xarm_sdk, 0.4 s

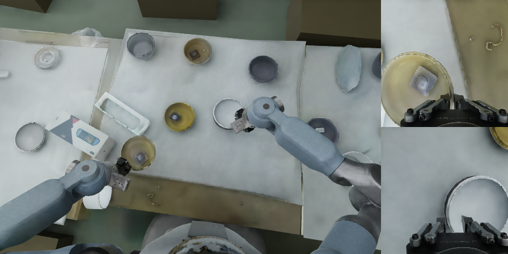R 505 -96 89, 20 15 -97, 78 57 25, 27. L 264 313 137, 25 -8 -97, -93 28 -26, 8. Camera 142 13 1132, 30 8 -95, 11 -99 -5
right.set_servo_cartesian([504.8, -95.6, 89.1, 165.4, 0.1, 125.8])
right.set_gripper_position(222)
left.set_servo_cartesian([264.2, 313.2, 136.6, -165.1, -0.2, -106.6])
left.set_gripper_position(67)

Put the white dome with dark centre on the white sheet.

right.set_servo_cartesian([504.2, -95.3, 88.4, 165.5, 0.0, 125.8])
right.set_gripper_position(227)
left.set_servo_cartesian([286.6, 266.0, 100.5, -165.1, -0.2, -116.3])
left.set_gripper_position(0)
